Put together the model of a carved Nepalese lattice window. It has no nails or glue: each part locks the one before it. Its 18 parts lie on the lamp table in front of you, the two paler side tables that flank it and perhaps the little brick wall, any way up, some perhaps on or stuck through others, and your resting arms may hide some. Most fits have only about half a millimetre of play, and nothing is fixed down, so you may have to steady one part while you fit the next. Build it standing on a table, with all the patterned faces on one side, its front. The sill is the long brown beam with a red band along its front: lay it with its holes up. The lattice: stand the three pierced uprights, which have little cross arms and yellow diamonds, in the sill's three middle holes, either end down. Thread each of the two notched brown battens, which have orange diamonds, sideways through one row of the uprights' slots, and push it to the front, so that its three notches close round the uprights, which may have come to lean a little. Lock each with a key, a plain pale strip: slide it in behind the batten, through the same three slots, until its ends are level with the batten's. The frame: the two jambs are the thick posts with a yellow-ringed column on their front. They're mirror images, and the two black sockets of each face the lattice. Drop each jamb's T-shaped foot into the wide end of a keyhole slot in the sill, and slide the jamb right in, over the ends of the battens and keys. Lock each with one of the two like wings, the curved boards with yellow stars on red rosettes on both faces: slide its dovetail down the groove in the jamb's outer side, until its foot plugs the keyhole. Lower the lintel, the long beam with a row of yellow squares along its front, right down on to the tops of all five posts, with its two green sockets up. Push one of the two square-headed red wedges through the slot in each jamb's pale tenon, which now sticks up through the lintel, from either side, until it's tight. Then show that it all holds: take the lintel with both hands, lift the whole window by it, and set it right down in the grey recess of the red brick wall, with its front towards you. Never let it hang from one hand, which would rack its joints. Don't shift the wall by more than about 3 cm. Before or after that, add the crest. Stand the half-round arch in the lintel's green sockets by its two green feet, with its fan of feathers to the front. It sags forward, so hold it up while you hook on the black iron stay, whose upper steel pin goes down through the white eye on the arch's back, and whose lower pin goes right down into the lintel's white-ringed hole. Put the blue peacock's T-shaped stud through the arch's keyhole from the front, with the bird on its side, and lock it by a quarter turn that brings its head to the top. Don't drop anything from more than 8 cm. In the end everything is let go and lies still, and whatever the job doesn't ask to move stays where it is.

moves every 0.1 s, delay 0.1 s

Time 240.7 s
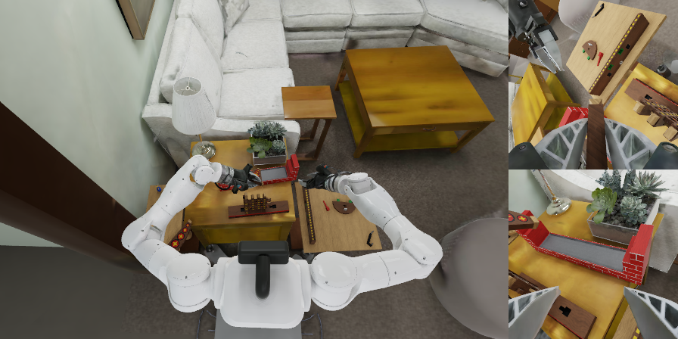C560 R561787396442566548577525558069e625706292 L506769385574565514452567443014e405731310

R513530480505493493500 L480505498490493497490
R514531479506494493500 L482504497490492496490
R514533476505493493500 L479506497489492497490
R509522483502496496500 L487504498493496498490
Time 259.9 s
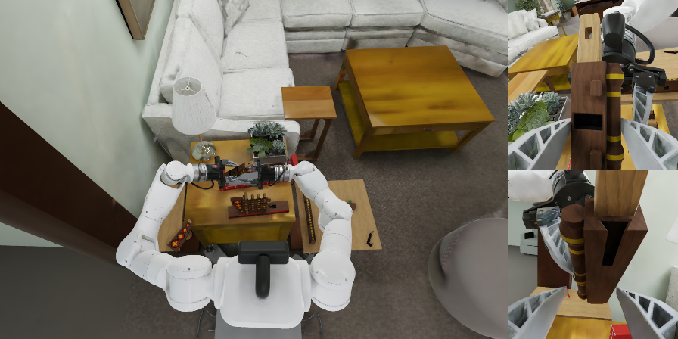C560 R483775397400502496496491600055e576735332 L485767398583546530521523405044e402736299

L504497500
L502498500
hold
hold
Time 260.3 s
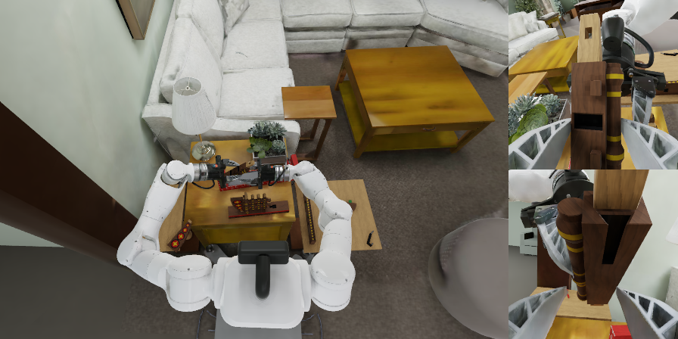C560 R483775397400502496496491600055e576735332 L486766398584546529521523405044e402736300

hold
R492501501
R485502501501499500500
R485501500
R487501499
R489501499500499500500
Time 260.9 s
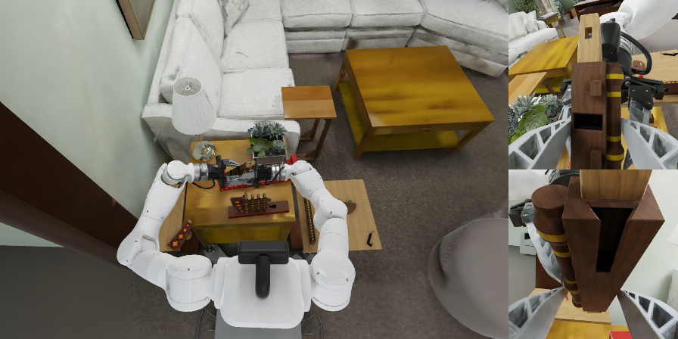C560 R479775398400502496496490599055e572735333 L486766398584546529521523405044e402736300

R490502499
R493501499
R495500499
R495501499
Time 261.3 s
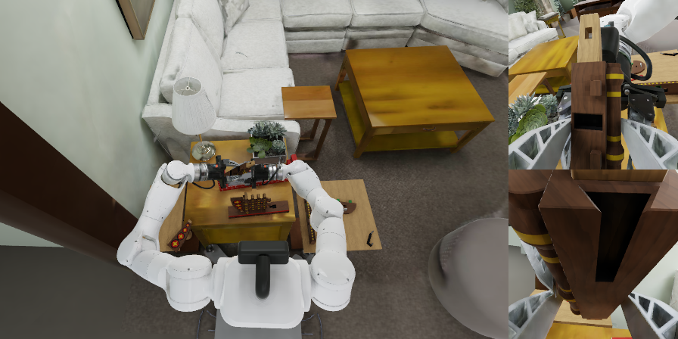C560 R476775398400502495495490599055e569736334 L486766398584546529521523405044e402736300

R494501498
R493502498
R494502498
R496502498500499499460
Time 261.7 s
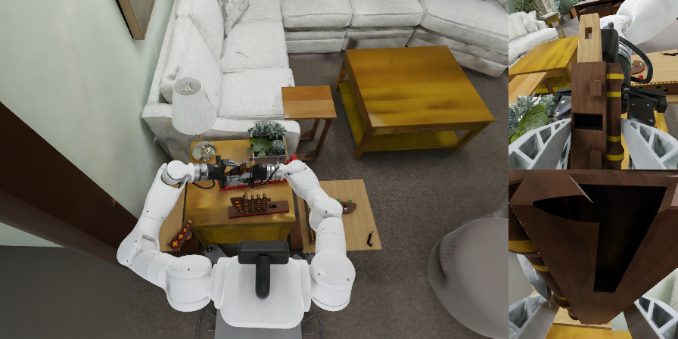C560 R474775398400501495495490599055e568736334 L486766398584546529521523405044e402736300

R498501499500499499460
R499501500500500499460
R500501499500500499460
R500501499500500500460
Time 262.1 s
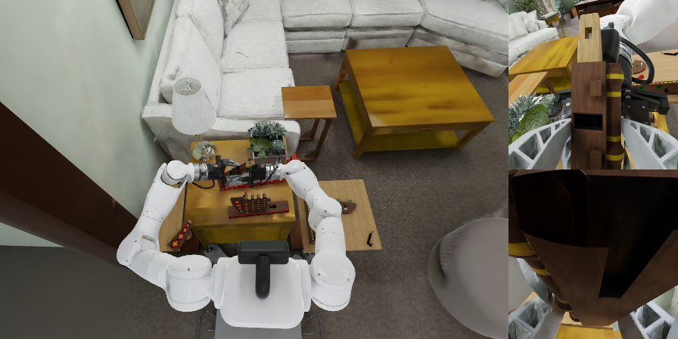C560 R473775397400502495495490599042e567735334 L486766398584546530521523405044e402736300

hold
hold
hold
hold
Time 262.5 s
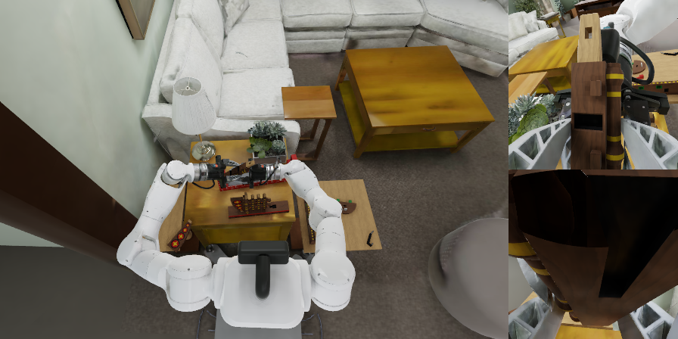C560 R473775397400502495495490599042e568735334 L486766398584546530521523405044e402736300

L500501500500501500514
L500500500500501500512
L500500500500500500510
L498501502
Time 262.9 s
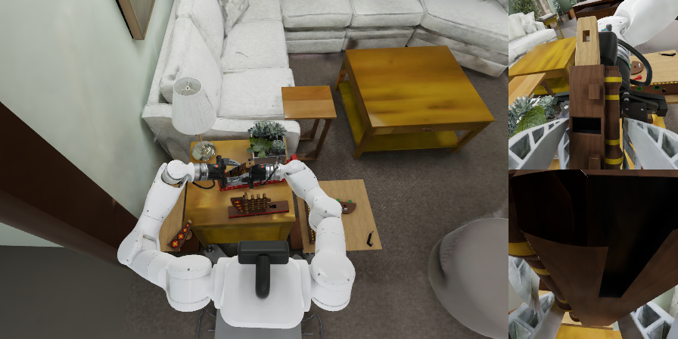C560 R473775397400502495495490599042e567736334 L486765398584546528520523405054e402736300

L498501502
L498501502
L498501502
L498501502
L490497498
L483493495
L473494492499498500500
L467499490498496501500
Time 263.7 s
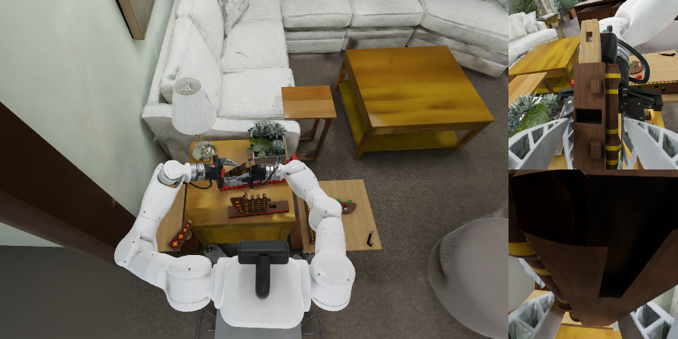C560 R473775397400502495495490599042e568735334 L482764397584545529521523405054e401734298

L473502492498497501500
R513500497502499496490 L480514494497495501500
R525499493505498491490 L481527496495492501500
R535498494507498490490 L480535494494491502500
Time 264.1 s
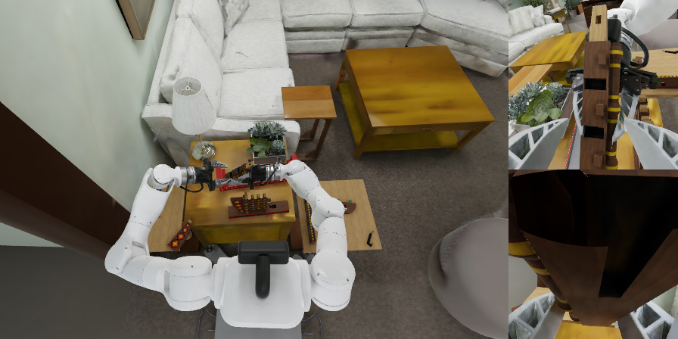C560 R474776395400506493493489599042e571734334 L472767395582547533527520406054e397731292

R526497499504499494490 L488522495496495501500
R526504501503500494490 L488520495496495501500
R529510498503499493490 L483525496495492502500
R536513499504500492490 L480533493494491503500
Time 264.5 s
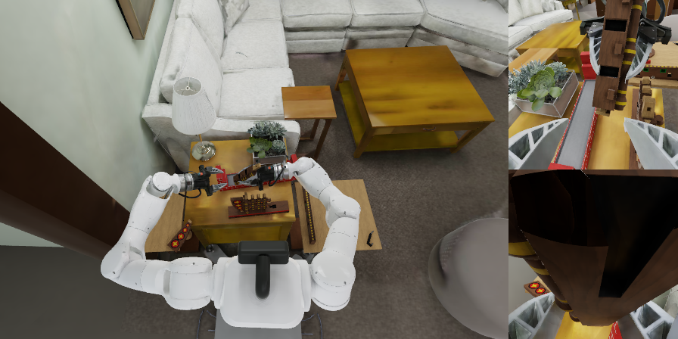C560 R485777393402517492489484598042e583730332 L466777393577551538536514408054e395730288

R523508501503500495490 L488521494496496501500
R522510502502500496490 L488520494496496501500
R525516501502500495490 L483525494495493502500
R532521502502501493490 L479532491494492503500
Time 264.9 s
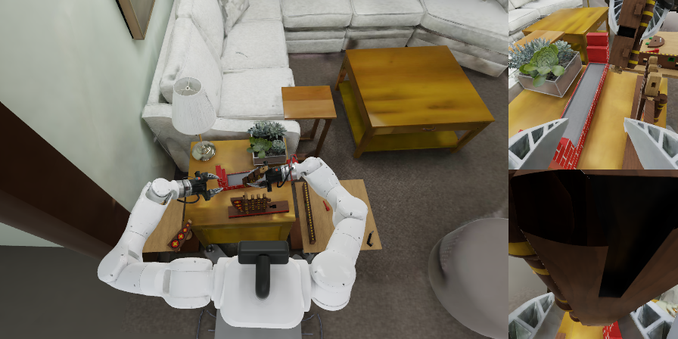C560 R495781393403525492487481597042e588728331 L460786392572555542544510411054e394729284

R521513501501501495490 L487520494497495502500
R520514502500500496490 L487520493496495502500
R524518502501500495490 L482524492495494502500
R527523503501501494490 L479530490494493503500e501503492
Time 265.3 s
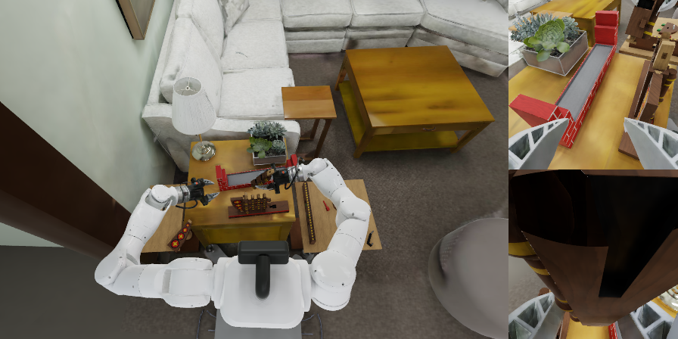C560 R504788393406532492485480597042e590728330 L453796389567560544552506415054e393729281

R517514500500501497490 L486520494496495502500e501504494
R518516501500501496490 L488519493496496501500
R523521501501500495490 L482525491496494502500
R527526501500501494490 L478531489494493503500
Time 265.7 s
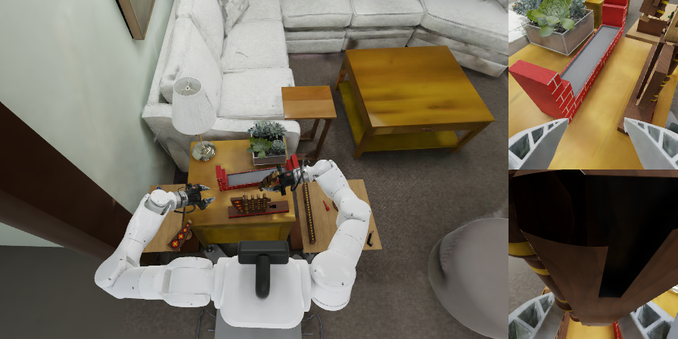C560 R513795394408538493485480597042e590728329 L447805387561565545558502418054e393729279

R515516500500501496490 L487520491496496502500
R515517499499501496490 L495507497
R521522500499501495490
R525528499499501493490
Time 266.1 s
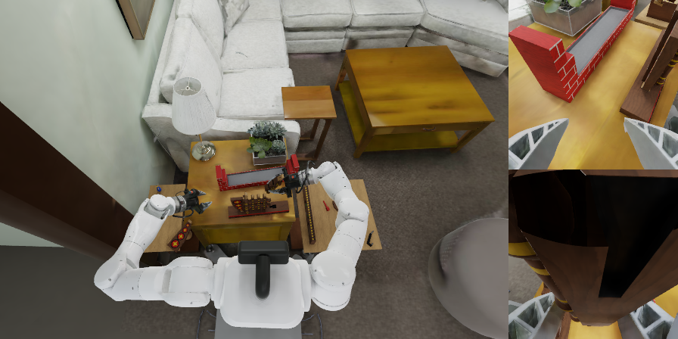C560 R521803394410544494485481597042e589729329 L443812384558568546562500421054e393730278

R522529496498502492490
R521529495497503490490
R521527494497502491490
R509515486495503489490
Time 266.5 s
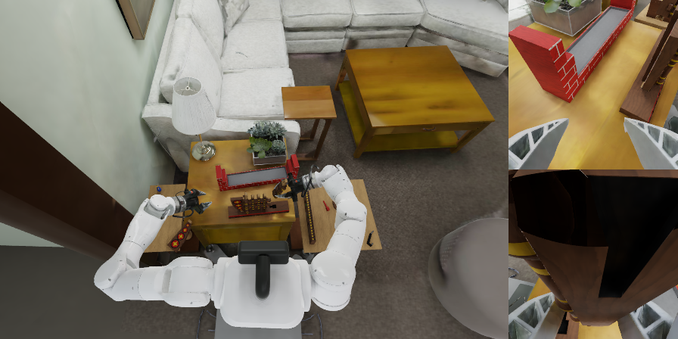C560 R530815392416555495486486598042e589730329 L443812384558568546562500421054e393730278

R497507479493504485490
R490501477495502488490
R492502486497502492490
R493505489497501495490
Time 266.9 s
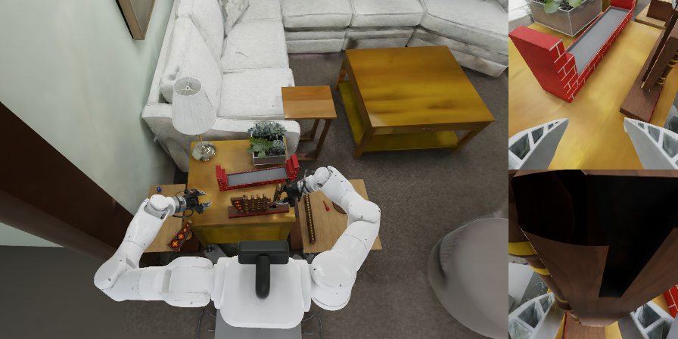C560 R528820385427568494489497599042e598725326 L443811384558568546562500421054e393730278

R496508495
R499510499
R499511499
R498510498
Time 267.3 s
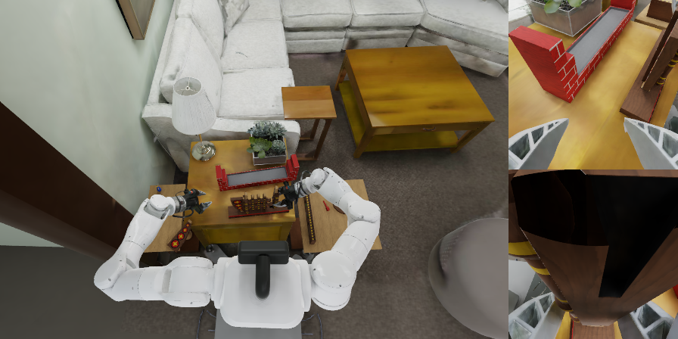C560 R526823383429570493490500599042e597725326 L443811384558568546562500421054e393730278

R498508499
R499507499
R499506499
R499506499
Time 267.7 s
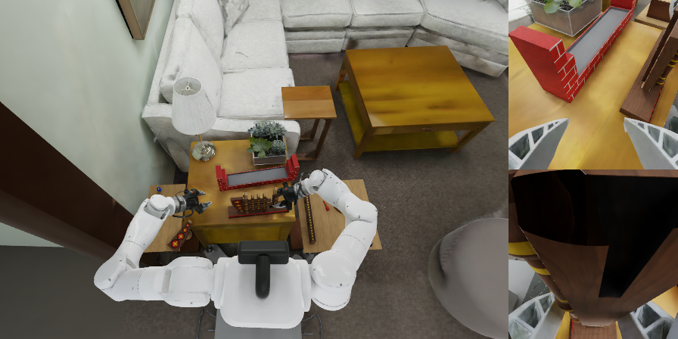C560 R526825383429570493490500599042e596726326 L443811384558568546562500421054e393730278

R499506499
R499505499
R500503499
hold
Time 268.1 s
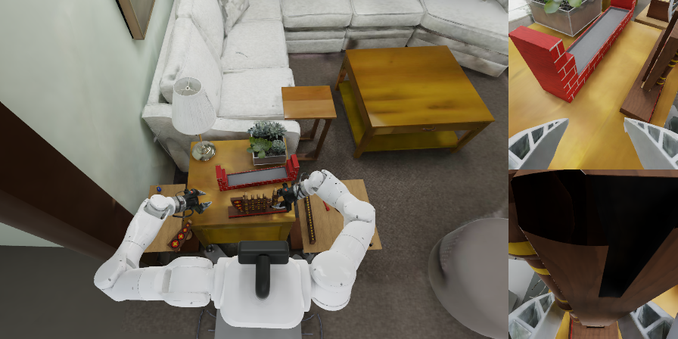C560 R526827383429570493490500599042e595727327 L443811384558568546562500421054e393730278

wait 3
R499501499
R499502499500498499490
R499503500
R499502501
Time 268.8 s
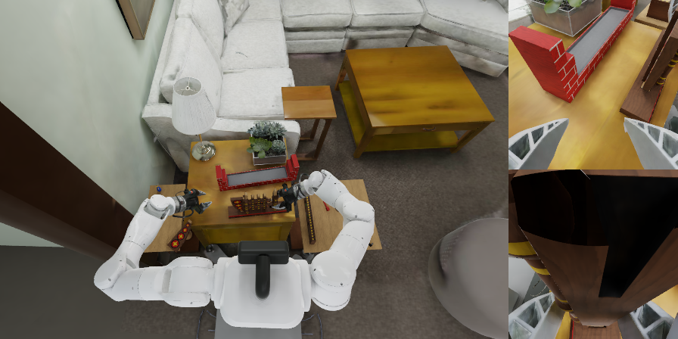C560 R526828383430571492489500599042e594728327 L443811384558568546562500421054e393730278

R499502501
R500503500
R500504499
R500504499
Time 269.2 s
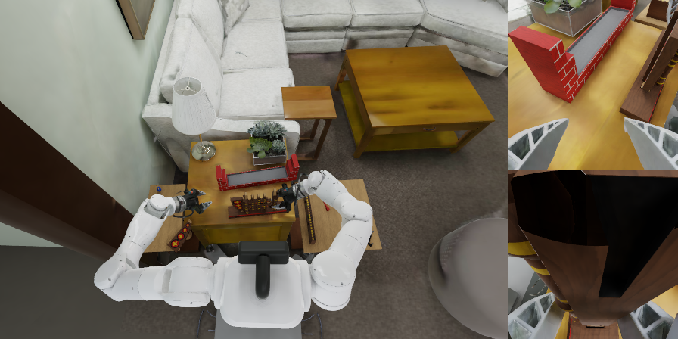C560 R525829383430571492488500599042e593728327 L443811384558568546562500421054e393730278

R500505500
R500506500
R499505499
R499504499
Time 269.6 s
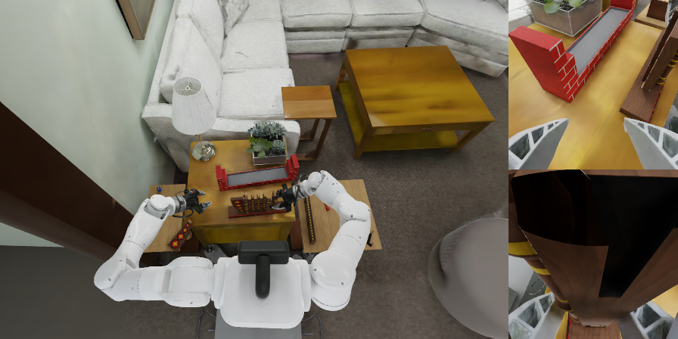C560 R526831383430571492488500599042e592730328 L443811384558568546562500421054e393730278

R500505500
R500505500
R500500500
hold
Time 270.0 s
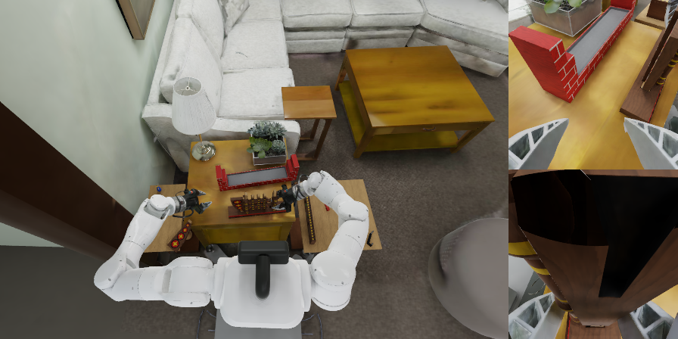C560 R525832383430571492488500599042e591730328 L443811384558568546562500421054e393730278

R501499500
hold
hold
hold
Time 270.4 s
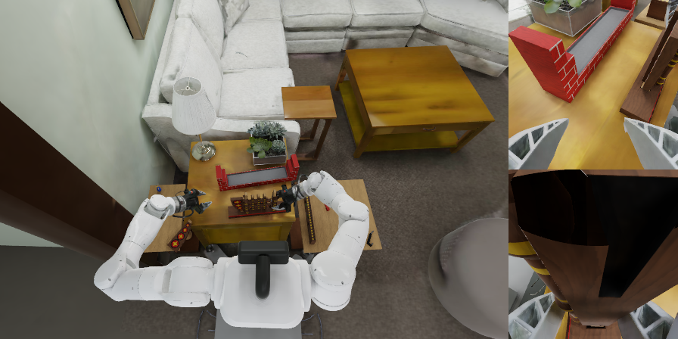C560 R525832383430571492488500599042e591730328 L443811384558568546562500421054e393730278

hold
R499500500
R496500500500500501490
R494500500500500502490
R492500499
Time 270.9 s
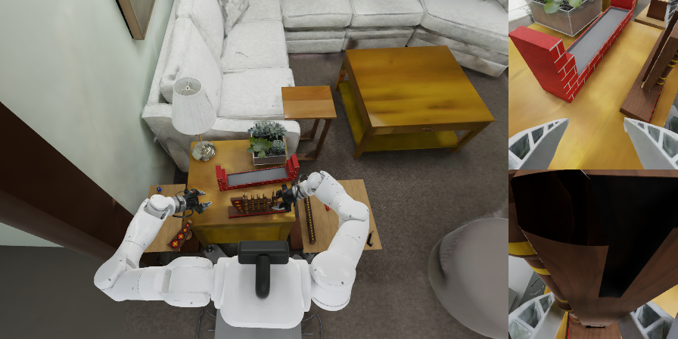C560 R525832383430570492488500599042e591730328 L443811384558568546562500421054e393730278

R491500499
R491500499
R492500499500500501490
R492500499
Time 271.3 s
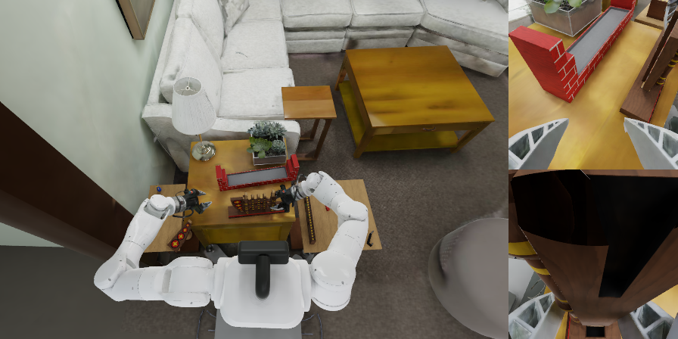C560 R523832383429570492488500599042e590731328 L443811384558568546562500421054e393730278

R493500499
R494500499
R496500499500500499490
R498500500
